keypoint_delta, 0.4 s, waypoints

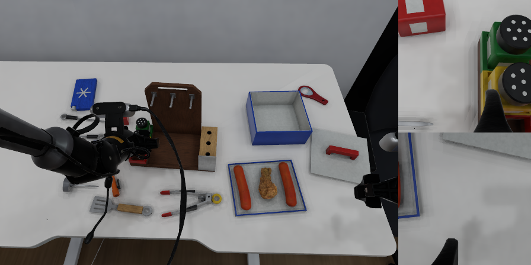R 347 478 188, 1 94 33, 100 0 -4, 87. L -153 547 355, 9 73 68, 99 -10 -3, 48. Camera 634, 0 83 56, 100 0 0

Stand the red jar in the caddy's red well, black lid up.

R500500500495500500504500500 L470474530523503483537551428
